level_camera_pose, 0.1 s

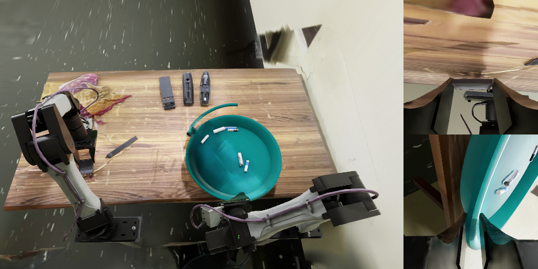R 149 812 214, -7 67 74, -11 -74 66, 16. L -425 845 364, 2 95 -30, 98 4 19, 51. Camera 876, 2 87 49, 100 -2 0
R537703303493567574489426566016 L394711341502595470598504519051

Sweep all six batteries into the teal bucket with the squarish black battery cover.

R533704312488566575493425565000 L395716340506594467598500519062
